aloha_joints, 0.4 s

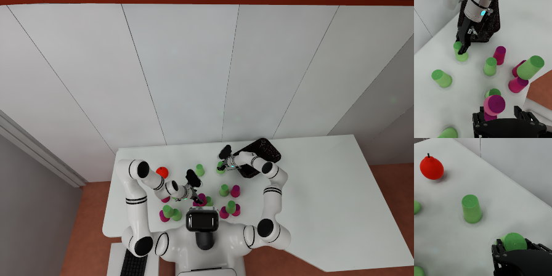R joints 74 85 -4 46 154 -26 128, 497 -116 90, 32 38 -87, 76 -65 0, 46. L joints -118 -66 22 -123 -31 13 75, 266 36 210, 20 -34 -92, -86 -50 0, 61. Camera -153 -14 1431, 54 -2 -84, -6 -100 -2
[-2.068, -1.152, 0.379, -2.153, -0.534, 0.235, 1.307, 0.99, 1.292, 1.483, -0.076, 0.810, 2.691, -0.447, 2.226, 0.74]

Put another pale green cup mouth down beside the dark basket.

[-2.024, -1.199, 0.358, -2.123, -0.519, 0.265, 1.306, 1.00, 1.281, 1.497, -0.070, 0.792, 2.694, -0.449, 2.216, 0.58]
